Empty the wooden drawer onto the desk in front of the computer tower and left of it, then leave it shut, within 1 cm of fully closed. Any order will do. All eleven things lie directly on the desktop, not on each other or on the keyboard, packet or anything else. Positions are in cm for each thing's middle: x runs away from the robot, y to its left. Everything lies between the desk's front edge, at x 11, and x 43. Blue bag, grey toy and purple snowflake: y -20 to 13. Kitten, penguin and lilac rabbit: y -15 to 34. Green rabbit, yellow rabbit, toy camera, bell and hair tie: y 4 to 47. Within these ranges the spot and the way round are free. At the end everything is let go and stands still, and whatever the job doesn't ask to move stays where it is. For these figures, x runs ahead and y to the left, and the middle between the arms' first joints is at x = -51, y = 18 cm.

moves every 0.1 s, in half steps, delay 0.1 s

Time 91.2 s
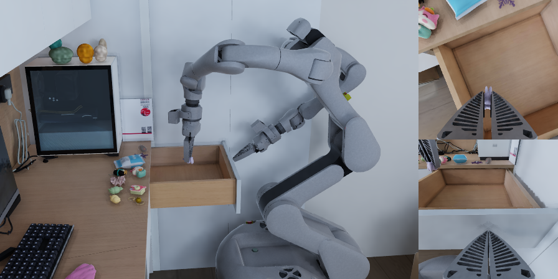C520 R533710748418557493492500600000e667605744 L475687688490599502527501596013e523557631

L385474399503490514490
L388482395503488512490
L390488395503490510490
L400502396503492510490
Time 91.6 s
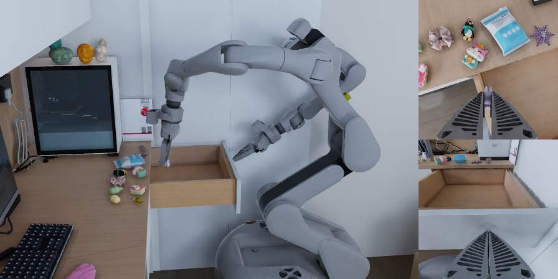C520 R533710748418557493492500600000e667605744 L451682668480598503521501598013e523558624

L409514401503492508490
L431528421502494504490
L450538439
L477540470
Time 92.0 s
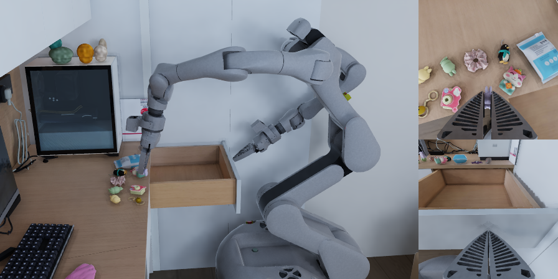C520 R533710748418557493492500600000e667605744 L435686651476597504517500599013e522563625

L493534487
L500522500500500498521
L502514500498500498521
L504508500498502500518e498510496
